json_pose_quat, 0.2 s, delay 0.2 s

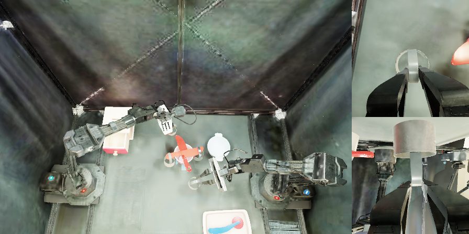R 3 -94 153, -24 86 -45, -95 -29 -6, 13. L 288 38 130, 12 -36 -92, -96 -29 -1, 10. Camera -220 5 1233, 45 1 -89, 2 -100 0
{"right": {"position": [0.003, -0.094, 0.153], "rotation": [0.331, -0.693, 0.495, 0.407], "gripper": 0.013}, "left": {"position": [0.288, 0.038, 0.130], "rotation": [0.112, 0.786, -0.587, 0.160], "gripper": 0.010}}

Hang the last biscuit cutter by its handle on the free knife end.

{"right": {"position": [0.010, -0.089, 0.137], "rotation": [0.311, -0.688, 0.509, 0.413], "gripper": 0.000}, "left": {"position": [0.276, 0.024, 0.138], "rotation": [0.121, 0.781, -0.590, 0.163], "gripper": 0.000}}
